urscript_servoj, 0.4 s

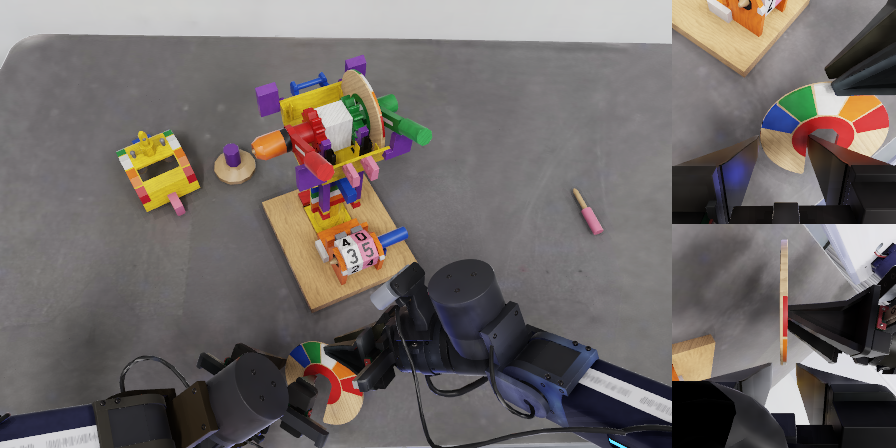R joints 43 70 31 0 -29 21, 185 -17 121, 16 82 -55, -65 51 57, 21. L joints -67 71 32 -11 -17 147, 166 34 73, 47 -45 -76, -52 -84 17, 40. Camera 8 -2 700, 51 -2 -86, 0 -100 2
servoj([0.7464, 1.2194, 0.5435, 0.0077, -0.4976, 0.3595]) # right
rq_move(194) # right
servoj([-1.1718, 1.2441, 0.5516, -0.1903, -0.2938, 2.5726]) # left
rq_move(137) # left

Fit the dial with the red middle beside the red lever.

servoj([0.7742, 1.2786, 0.5480, 0.0660, -0.4733, 0.3791]) # right
rq_move(255) # left
